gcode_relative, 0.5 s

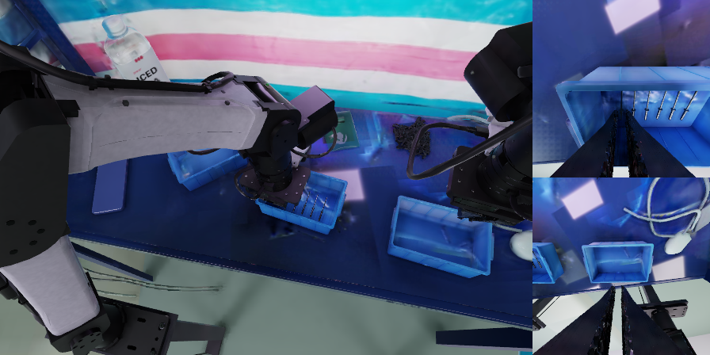R 242 -195 134, -1 -1 -100, -18 -98 1, 11. L 267 76 17, -1 0 -100, -20 -98 0, 13. Camera 48 -6 550, 43 19 -88, 20 -97 -11

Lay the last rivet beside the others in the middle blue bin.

T1 G91 G1 X0.0 Y0.0 Z0.0 A0.0 B0.0 C0.0 S10.4
T2 G91 G1 X-8.2 Y-8.0 Z57.6 A0.1 B0.1 C0.0 S10.1
